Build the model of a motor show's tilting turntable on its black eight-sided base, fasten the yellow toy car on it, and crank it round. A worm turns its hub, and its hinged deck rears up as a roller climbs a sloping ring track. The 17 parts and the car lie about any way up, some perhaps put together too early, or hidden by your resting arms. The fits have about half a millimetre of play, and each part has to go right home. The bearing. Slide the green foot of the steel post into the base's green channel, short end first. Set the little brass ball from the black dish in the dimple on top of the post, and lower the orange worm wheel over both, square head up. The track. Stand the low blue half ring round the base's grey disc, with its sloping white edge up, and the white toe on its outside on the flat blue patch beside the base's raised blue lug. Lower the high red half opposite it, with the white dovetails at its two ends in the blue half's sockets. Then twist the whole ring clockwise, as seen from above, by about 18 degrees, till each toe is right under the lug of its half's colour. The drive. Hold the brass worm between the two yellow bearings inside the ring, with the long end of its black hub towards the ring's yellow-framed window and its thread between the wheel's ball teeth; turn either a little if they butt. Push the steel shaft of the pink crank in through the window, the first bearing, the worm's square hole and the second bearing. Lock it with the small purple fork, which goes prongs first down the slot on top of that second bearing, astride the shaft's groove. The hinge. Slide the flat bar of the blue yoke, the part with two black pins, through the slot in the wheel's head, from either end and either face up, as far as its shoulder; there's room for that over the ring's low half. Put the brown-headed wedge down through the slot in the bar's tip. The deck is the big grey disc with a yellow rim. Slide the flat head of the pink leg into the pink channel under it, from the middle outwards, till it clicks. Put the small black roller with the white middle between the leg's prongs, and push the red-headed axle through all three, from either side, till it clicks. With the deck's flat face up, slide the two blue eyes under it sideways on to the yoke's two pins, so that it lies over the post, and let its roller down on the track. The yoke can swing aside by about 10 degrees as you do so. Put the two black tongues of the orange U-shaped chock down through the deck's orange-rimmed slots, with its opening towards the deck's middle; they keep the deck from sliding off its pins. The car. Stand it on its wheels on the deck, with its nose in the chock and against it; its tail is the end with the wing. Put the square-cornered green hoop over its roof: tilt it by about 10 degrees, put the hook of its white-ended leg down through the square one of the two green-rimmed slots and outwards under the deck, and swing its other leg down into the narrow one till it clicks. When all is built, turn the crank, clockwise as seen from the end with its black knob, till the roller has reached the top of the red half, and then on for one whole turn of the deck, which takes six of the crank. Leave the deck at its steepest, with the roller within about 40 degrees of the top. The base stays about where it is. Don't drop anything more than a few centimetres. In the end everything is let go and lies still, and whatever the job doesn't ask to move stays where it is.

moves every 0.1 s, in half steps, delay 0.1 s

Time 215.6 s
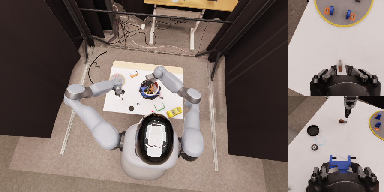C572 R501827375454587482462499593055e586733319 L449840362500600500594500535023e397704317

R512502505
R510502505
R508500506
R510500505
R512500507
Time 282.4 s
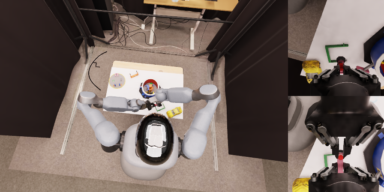C572 R537835338501600500467500595014e607706319 L531829337560577520467501594010e405729316

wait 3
L502502498
L502504498
L500504500
L500504500
L498506500
L498506498
L498506498
L498506498
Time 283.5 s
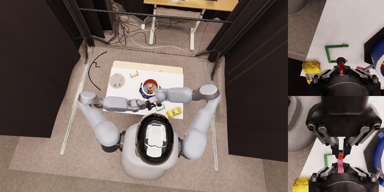C572 R537835338501600500468500595014e607706319 L532829337561577520468501595010e405730316

L498506498
L498506498
L498506498
L498506498
L498506498
L498506498
L496506498500502502514
L496506498500502502512
L496504498500500502510
L498502498
R506500502
R506500502
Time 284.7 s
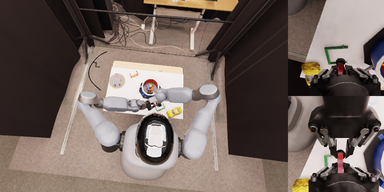C572 R536834338500600500467500594014e607706319 L531830337560577521468500595021e405730316

R504500502
R504502502
R504502502
R504502502
R504502502
R504502502
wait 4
L486480497
L471458492
L451462511498490500500
L441478525494482502500
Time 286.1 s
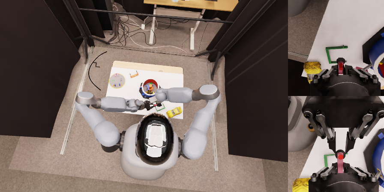C572 R537835338501600500467500595014e607706319 L527826336560578521467501594021e402727314

L448492529494482502500
L452496537494480504500
L444502541492476504500
L441504546492476506500
L435508546492476506500
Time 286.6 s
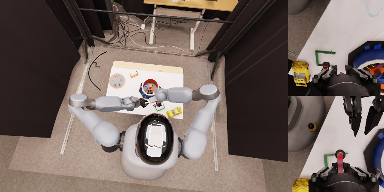C572 R537835338501600500467500595014e607706319 L514825343553581525450506587021e395723309

L437506548492474506500
L435506548492474506500
L439506548492476506540
L433508550492474508540
L437506550492476506540
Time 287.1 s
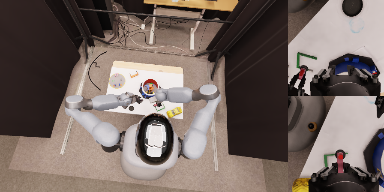C572 R537835338501600500467500595014e607706319 L499827353542586528432510573040e391720306

L437504548492476506522
L433504550492474506511
L437504548492476506500
L435506548492474506500
L431506550492474508500
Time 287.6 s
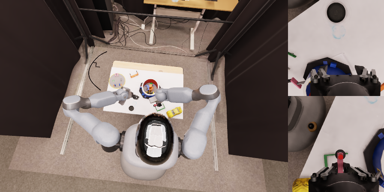C572 R537835338501600500467500595014e607706319 L485829363532591528418511556071e390719304

L433506548492476508500
L435504550492474506500
L433504550492474506500
L437504550492476506500
L437504550492476506500
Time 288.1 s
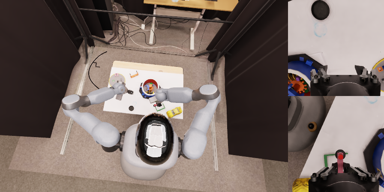C572 R537835338501600500467500595014e607706319 L469831373520595526407510536071e390718305

L435506550492474506500
L437504548492474506500e511486521
L437504548492474506500e513484525
L433504550492474508500
L433506546492476508500
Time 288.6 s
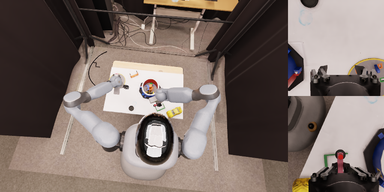C572 R537835338501600500467500595014e607706319 L454833382510597521401508514071e392716309

L437506546492476508500
L439502546494478506500
L446502541494480504500
L454502533496482504500e517486523
L475498521498490504500e513480519
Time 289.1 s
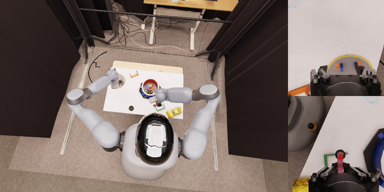C572 R537835338501600500467500595014e607706319 L441835391502599514400503495071e396717313

L481504517500496504500
L485514515498496502500
L483518511498494502500
L482516507
L486512505500496500500e511488513
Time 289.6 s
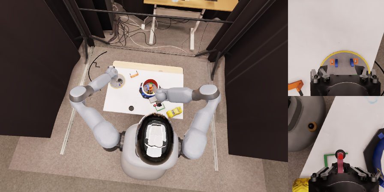C572 R537835338501600500467500595014e607706319 L437837395500599513401501490071e400715317

L490510505498496500500e513484515
L489506511
L489504513500498502500
L486508509
L492506504500498502500
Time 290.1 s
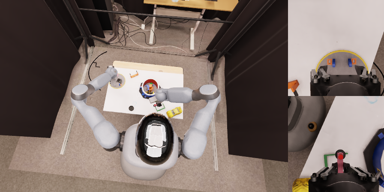C572 R537835338501600500467500595014e607706319 L436839396499599512401501488071e402714320

L494504500e506490508
L496502500e504488508
L496498504
L498496506
L498498504
